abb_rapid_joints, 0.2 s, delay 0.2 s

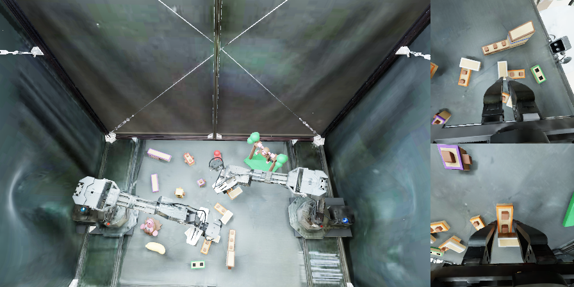R joints -18 18 5 0 67 38, 120 -68 70, -1 -3 -100, 58 -82 2, 31. L joints -9 5 20 -11 36 18, -92 23 115, -19 -46 -87, -93 36 2, 2. Camera -223 8 1241, 45 -1 -89, 1 -100 2
T_ROB_R: MoveAbsJ [-18.0,18.4,5.2,0.1,66.9,37.7], vmax, fine, tool0;
T_ROB_R: g_MoveTo 30.7;
T_ROB_L: MoveAbsJ [-8.5,5.3,20.2,-10.7,35.9,18.2], vmax, fine, tool0;
T_ROB_L: g_MoveTo 2.5;

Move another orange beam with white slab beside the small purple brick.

T_ROB_R: MoveAbsJ [-22.4,30.4,-8.5,0.0,67.3,48.7], vmax, fine, tool0;
T_ROB_R: g_MoveTo 0.0;
T_ROB_L: g_MoveTo 2.2;
